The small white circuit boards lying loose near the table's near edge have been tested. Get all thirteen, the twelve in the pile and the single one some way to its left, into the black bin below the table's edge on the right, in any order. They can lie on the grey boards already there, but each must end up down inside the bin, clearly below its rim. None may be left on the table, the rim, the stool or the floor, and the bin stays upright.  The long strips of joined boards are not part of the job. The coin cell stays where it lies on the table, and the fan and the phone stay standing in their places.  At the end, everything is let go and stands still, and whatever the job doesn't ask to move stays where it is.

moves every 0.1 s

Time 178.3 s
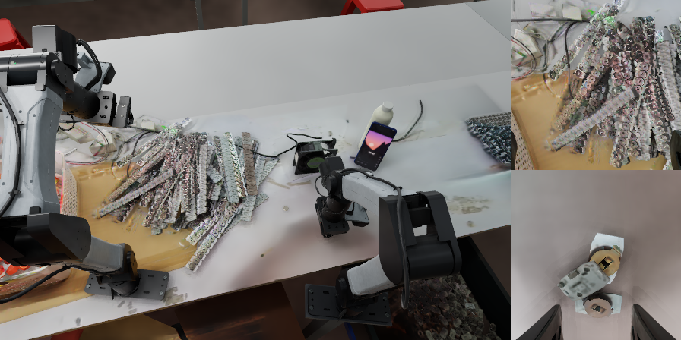C555 R555708346498600500511500401045 L421632379503587549600502491098

R500510500
R500509501
R500506502500499501477
R500504501500499501477
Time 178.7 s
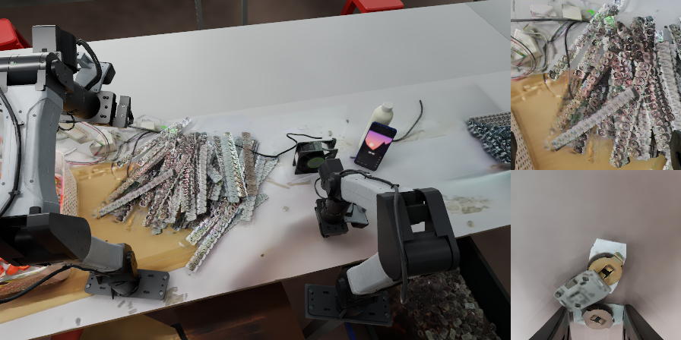C555 R555710346498600500511500401032 L421632379503587549600502491098

R500503499499499500487
R500503499499499500494
R500503499499499500494
R500503499499499501494
R500496499499499501504
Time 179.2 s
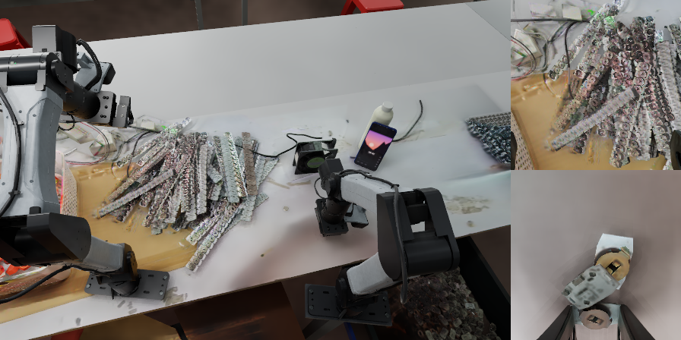C555 R555710346498600500512500401029 L421632379503587549600502491098

R500489499
R501479499
R502470499
R506467501
